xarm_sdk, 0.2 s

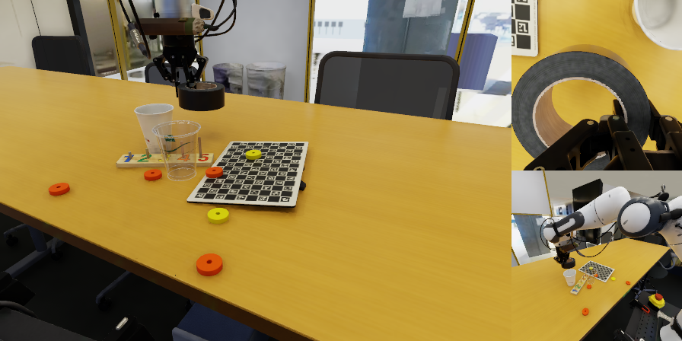R 740 130 122, -1 0 -100, -25 97 0, 26. Camera -6 -369 332, 83 34 -44, 37 -93 -1
arm.set_servo_cartesian([740.0, 129.7, 122.1, 179.9, -0.4, -165.6])
arm.set_gripper_position(248)

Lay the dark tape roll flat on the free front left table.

arm.set_servo_cartesian([708.7, 152.0, 208.1, 179.9, -0.2, -165.8])
arm.set_gripper_position(0)
